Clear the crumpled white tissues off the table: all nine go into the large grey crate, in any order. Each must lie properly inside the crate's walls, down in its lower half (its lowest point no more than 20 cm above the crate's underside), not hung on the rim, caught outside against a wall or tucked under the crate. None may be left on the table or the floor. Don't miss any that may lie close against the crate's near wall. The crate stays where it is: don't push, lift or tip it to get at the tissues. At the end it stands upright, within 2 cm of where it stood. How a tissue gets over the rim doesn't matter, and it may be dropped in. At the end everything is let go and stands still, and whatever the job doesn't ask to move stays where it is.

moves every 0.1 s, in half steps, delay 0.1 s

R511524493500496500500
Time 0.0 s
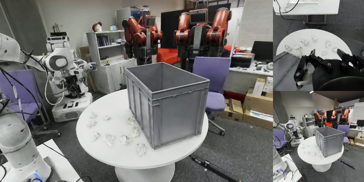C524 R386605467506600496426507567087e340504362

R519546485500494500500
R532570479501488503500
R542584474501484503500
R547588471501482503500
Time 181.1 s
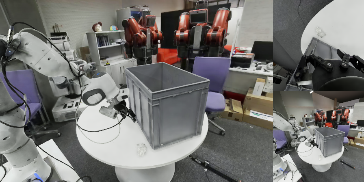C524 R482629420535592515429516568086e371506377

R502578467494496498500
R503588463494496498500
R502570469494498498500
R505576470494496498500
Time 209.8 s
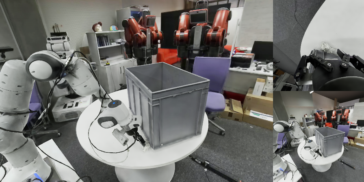C524 R495667414535593511442512581086e404525389

R487494496
R489500496
R492504498
R498504499
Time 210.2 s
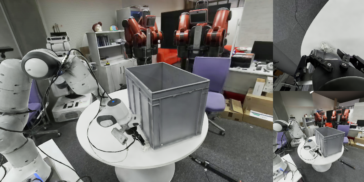C524 R493666413534594511441512580086e402523388

hold
R506500502
R506500502
R506500502
R506500502
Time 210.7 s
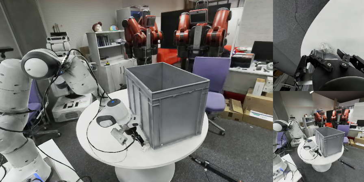C524 R492666413533594510441512580086e402523388

R506500502
R506500502
R505500504
R505500504
R503502503
R503502503
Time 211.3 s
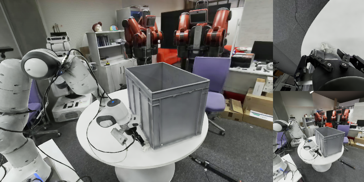C524 R493666413534594510441512580086e402523388

hold
hold
hold
R501504509503506497500
R501506515506512494500
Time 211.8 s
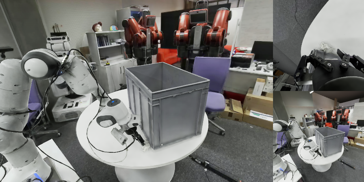C524 R493665413534593511442512580086e402523388

R500508519508516494500
R496512511506514496500
R495514509507516498500
R493514508508516496500
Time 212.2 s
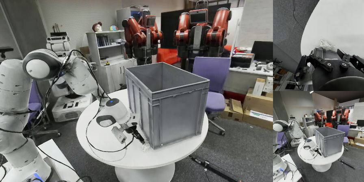C524 R494665416538592512447511584086e403523388

R494514513508518494500
R493514510508518496500
R491516503505514497500
R490514499502508501500
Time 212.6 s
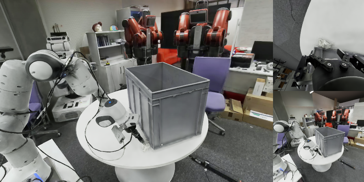C524 R494665419541590513453508588086e404524388

R492512493
R492510491
R492510491
R492510493
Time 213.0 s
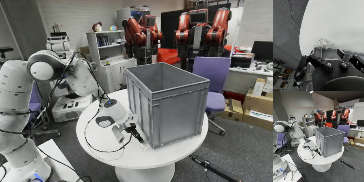C524 R494665419541590513454508589086e405525388

R491510495
R492508498
R496506499
hold
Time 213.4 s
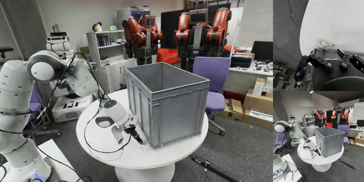C524 R493666419541590513456507590086e405525388

hold
hold
hold
hold
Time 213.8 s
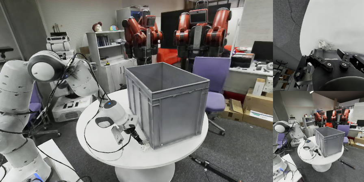C524 R493667418541590513456508589086e405525389

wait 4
R503506503502506501500
R506512506506512502500
R509518511508516501500
R510520514508518501500
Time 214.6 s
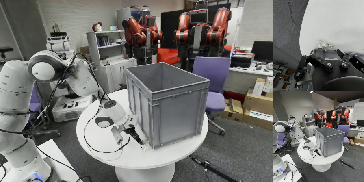C524 R493667419541590512457507590086e405526389

R515524518510518501500
R517526518510520503500
R521526519511520504500
R521522519510518501500
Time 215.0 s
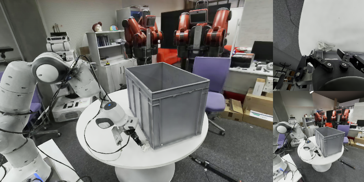C524 R493670419541590512464504593086e407528390

R522524518508514501500
R520524517506510500500
R520526517506508500500
R520524517506506500500
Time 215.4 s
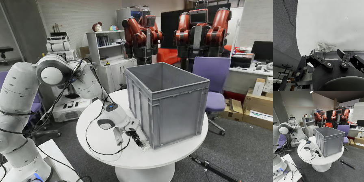C524 R495673420541590512468503595086e409531391

R520524517506506500500
R522524516506506502500
R523526514506506502500
R523524514506506502500
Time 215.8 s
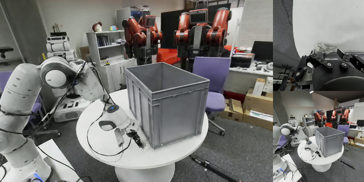C524 R496676421541590512468502595086e412534392

R522524511504504499500
R520522511504504499500
R520522511504504499500
R520520511504504501500
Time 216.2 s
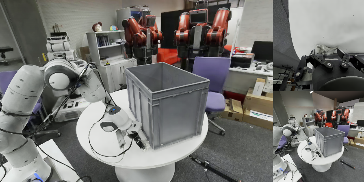C524 R497679422541590512469502595086e414536393

R520520511504504499500
R518514510504504499500
R516510509
R514506509
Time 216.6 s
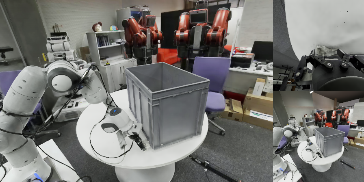C524 R498682422541590511469502595086e415538393

R511502510
R511500510
R510500507
R508502507
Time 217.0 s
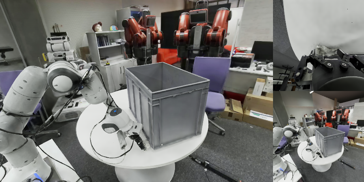C524 R499682422542590512470502595086e416539393

R506504506
R503504503
hold
hold
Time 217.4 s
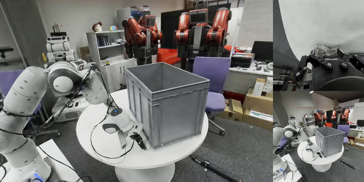C524 R500682423542590512471501596086e416540393

hold
hold
hold
hold
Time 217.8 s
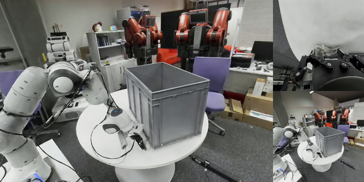C524 R500682423542590512471500596086e416540393

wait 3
R498498499499500502460
R498498499499500502460
R498498499499500502460
R498498499499500502460
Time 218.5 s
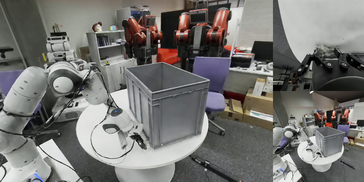C524 R500682423542590513470500596062e416540393

R496502499499500502460
R496502499499500502460
R496502499499500502460
R496502499
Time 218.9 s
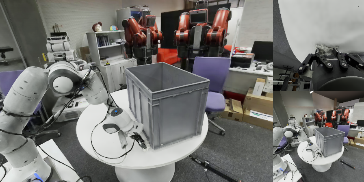C524 R500682423542590513470500596056e416539393

R496502499
R496502499
R496502499
R496502499
R496502499
R496502499
R496502499
R496502499
R496502499
R496502499
R496502499
R487476496
R477452493
R463412490
R451376490499498502460
R442346492499496502460
R432328489499496502473
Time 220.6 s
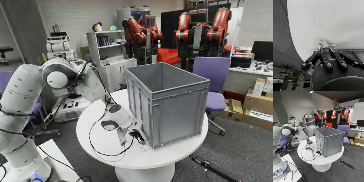C524 R499673423543589513469501595018e411533392

R437368486499498504490
R435368485499498504500
R437368486499498504500
R442354492499496502500
